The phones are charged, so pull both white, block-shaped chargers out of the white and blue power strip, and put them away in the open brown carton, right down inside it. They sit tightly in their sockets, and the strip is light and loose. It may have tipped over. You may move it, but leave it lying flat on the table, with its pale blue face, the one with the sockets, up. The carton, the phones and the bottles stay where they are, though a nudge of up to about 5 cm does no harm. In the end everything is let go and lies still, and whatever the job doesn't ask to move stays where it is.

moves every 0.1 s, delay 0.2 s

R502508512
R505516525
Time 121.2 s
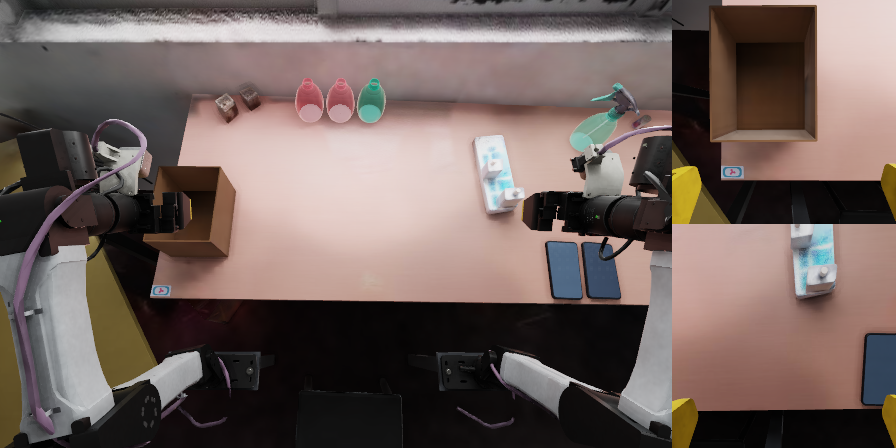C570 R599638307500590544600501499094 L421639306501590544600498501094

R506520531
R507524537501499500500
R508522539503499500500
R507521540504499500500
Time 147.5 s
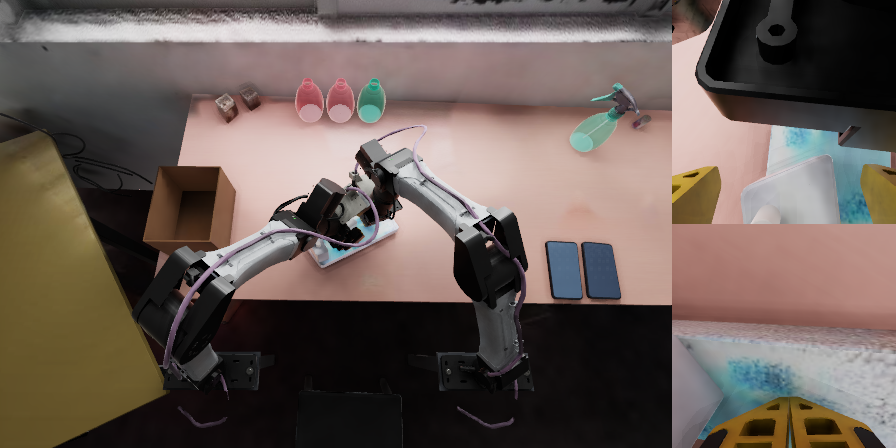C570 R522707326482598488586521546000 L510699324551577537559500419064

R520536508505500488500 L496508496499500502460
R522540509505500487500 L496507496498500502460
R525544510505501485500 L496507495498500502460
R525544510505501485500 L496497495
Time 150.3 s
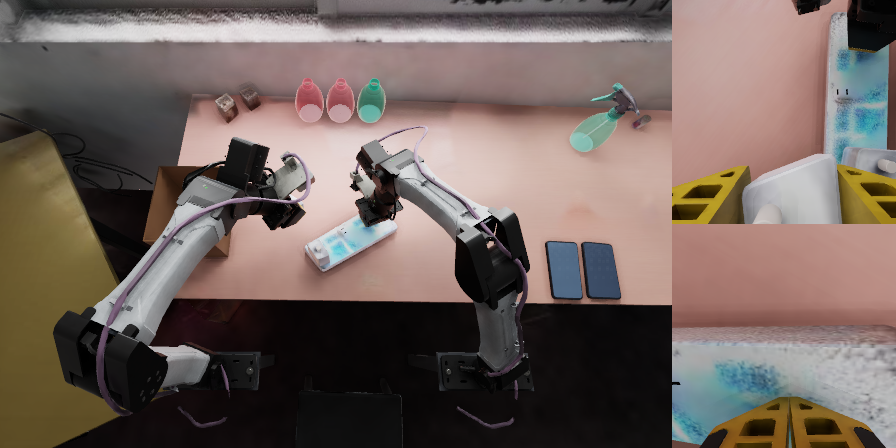C570 R523707326482598489587521545000 L478670323546582534561498421041

R500492500 L494469500505503495490
R500493500 L495469500505503496490
R500494500 L497470499506503496490
R500494500 L499472499506503496490
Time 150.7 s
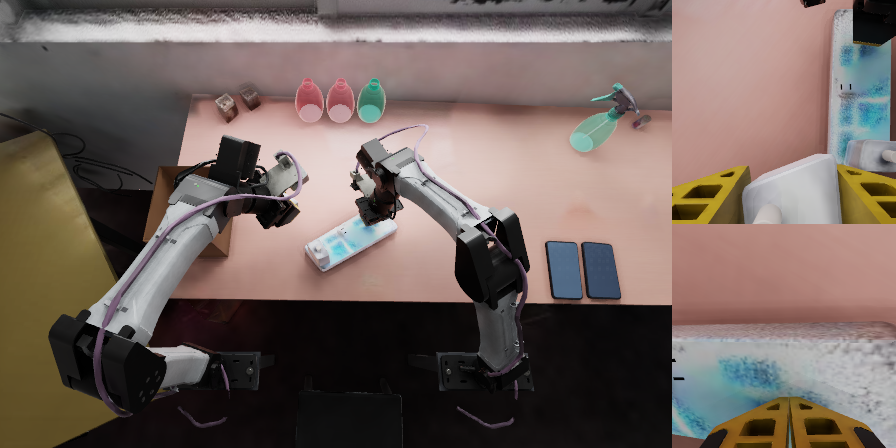C570 R523706326482598489587521545000 L476668323546582533561498421041

R500494501 L500474498505502495490
R500494501 L500474498505502495490
R499495501 L500474499505502495490
R500497500 L501475498505502496490
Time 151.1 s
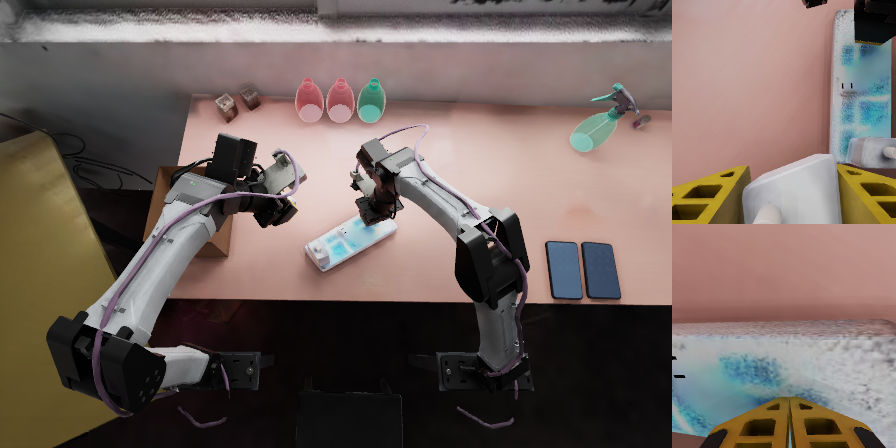C570 R523705326483598489587521545000 L475668323547582534560498420041

L501477499505502496490
L502484500503501497490
L501494500
hold
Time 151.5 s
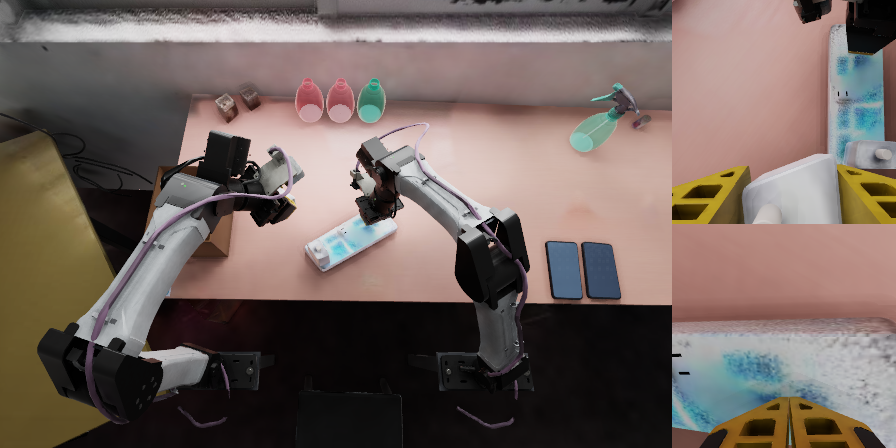C570 R523705326483598488587521545000 L475662323550579536559500419041

L500504500
L500504501
L500503501
L500503502
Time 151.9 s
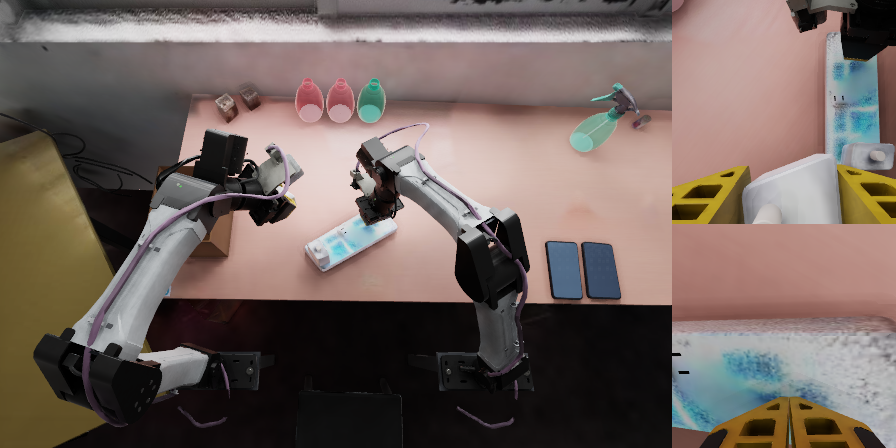C570 R523705326483598488587521545000 L475660323551578536559499419041

L500503502
L500503502
L500503501
L500502501
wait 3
L486501503500494501490
L473501505500489501490
L460501507499483501490
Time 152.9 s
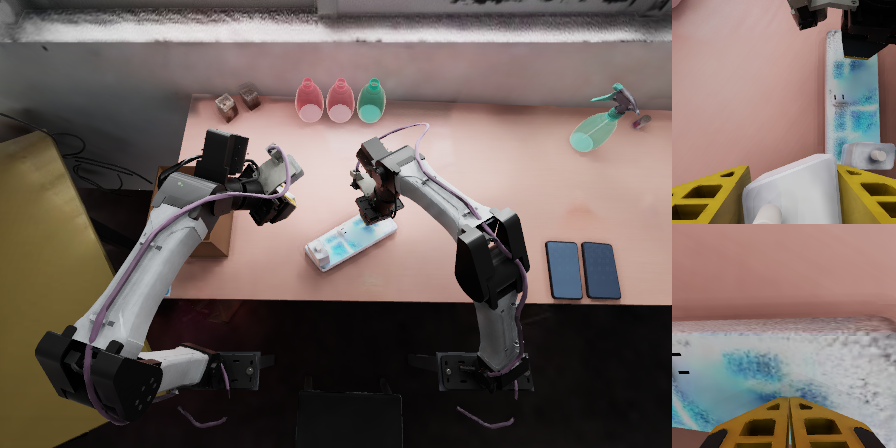C570 R523705326483598488587521545000 L475661323551578536559499419041

L454502505499480502490
L460501501499482502490
R496494498 L460500500500481502490
R493489495500499500500 L458501500499480502490
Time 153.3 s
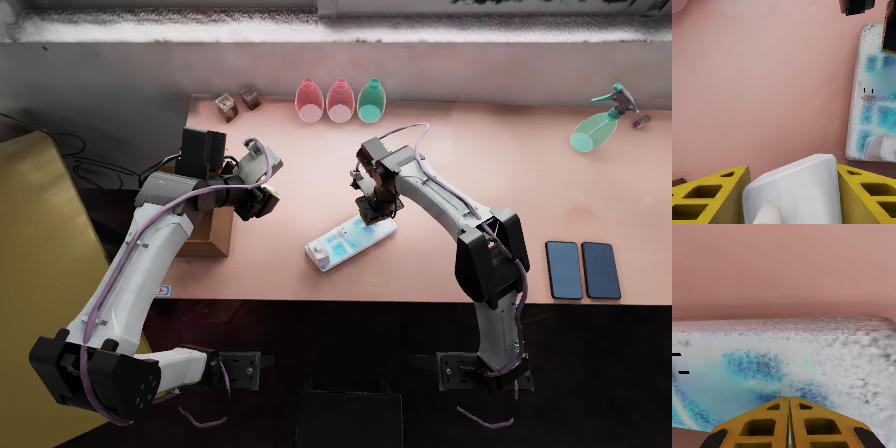C570 R523705326483598488587521545000 L464662326544579542571498430041

R492488494 L460502500499481502490
R484490485500497499500 L458501501499481502490
R475494475500495498500 L458502501499480502490
R473495472500495498500 L462502500499482502490
